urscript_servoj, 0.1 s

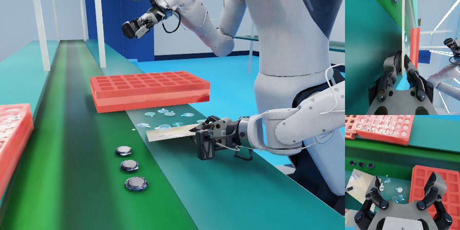R joints -80 -61 89 -133 -65 12 73, 458 -248 300, 82 12 -56, 16 -99 2, 121. L joints 86 -53 -52 -84 -14 -23 -19, 351 105 54, 56 -78 -26, 2 -31 95, 4. Camera 654 769 366, -32 -89 -33, -94 33 0
servoj([-1.3935, -1.0731, 1.5458, -2.3250, -1.1357, 0.2139, 1.2780]) # right
rq_move(0) # right
servoj([1.5085, -0.9277, -0.9054, -1.4627, -0.2360, -0.4036, -0.3273]) # left
rq_move(246) # left

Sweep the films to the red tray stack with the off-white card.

servoj([1.4978, -0.9734, -0.8786, -1.4723, -0.1970, -0.3628, -0.3022]) # left
rq_move(255) # left
